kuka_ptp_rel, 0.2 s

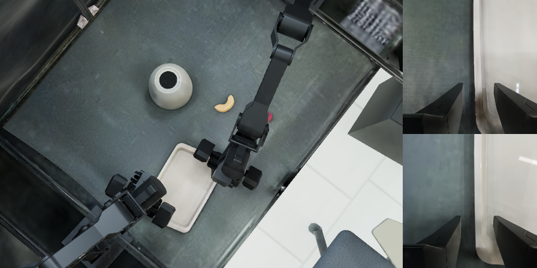R joints -8 62 25 -39 -3 -20, 29 -286 28, 0 26 -97, 99 15 4, 28. L joints 13 142 112 -23 7 4, 152 -125 28, 5 -61 -79, -99 -16 6, 26. Camera 133 -168 1410, -7 8 -99, 78 63 0

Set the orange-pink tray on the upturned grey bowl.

R: PTP_REL {A1 0.07, A2 0.83, A3 -1.13, A4 1.92, A5 0.04, A6 0.05}
R: GRIP(26.5)
L: PTP_REL {A1 -0.03, A2 0.49, A3 -0.46, A4 0.91, A5 0.03, A6 0.04}
L: GRIP(24.5)
